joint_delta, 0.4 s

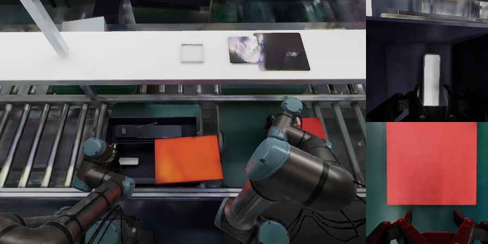R joints 61 -77 124 -137 -90 -122, 469 -413 37, 0 0 -100, -100 -5 0, 86. L joints 73 -97 151 -152 -91 73, 341 329 35, 14 -6 -99, 99 1 14, 54. Camera -6 0 1153, 45 2 -89, 1 -100 -2

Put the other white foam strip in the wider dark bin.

R500500500500500500501 L502463490547500502499
